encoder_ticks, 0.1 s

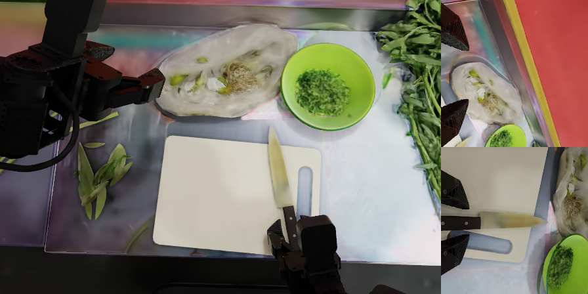R joints 25 -19 34 -129 -27 47 -41, 271 -56 34, 63 11 -77, 20 -98 2, 38. L joints -32 63 -24 -124 104 63 41, 469 204 267, 58 -27 -77, -43 -90 0, 69. Camera 172 71 890, 27 1 -96, 3 -100 0
2335,1834,2433,581,1735,2581,1581,38,1687,2762,1775,638,3228,2765,2512,69

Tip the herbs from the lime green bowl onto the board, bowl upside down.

2314,1802,2445,491,1728,2702,1558,38,1687,2762,1775,638,3228,2765,2512,70
